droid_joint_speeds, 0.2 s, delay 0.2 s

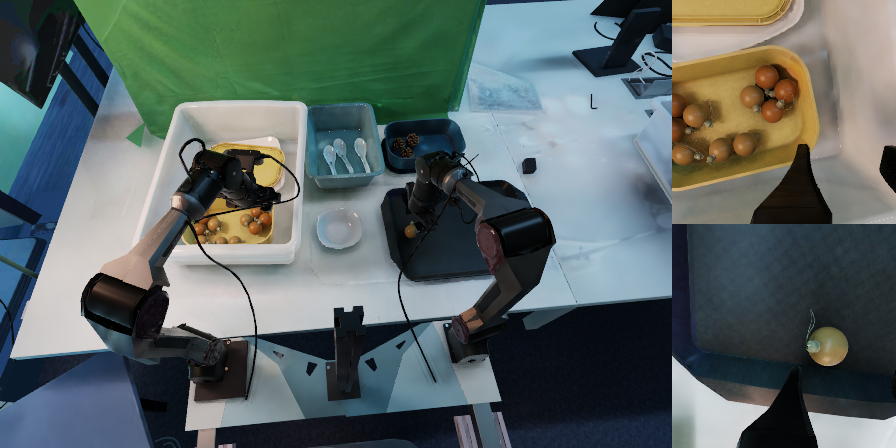R joints 14 94 -63 1 62 92, 290 -226 84, -2 0 -100, -98 -20 2, 64. L joints -24 81 -72 0 66 -12, 297 166 200, 29 -13 -95, -22 -97 7, 51. Camera -179 15 893, 51 -3 -86, -7 -100 -1

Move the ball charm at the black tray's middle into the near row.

[0.01, 0.24, 0.24, -0.01, -0.48, -0.01, 0.44, 0.58, 0.21, 0.02, -0.18, -0.01, 1.81, 0.48]
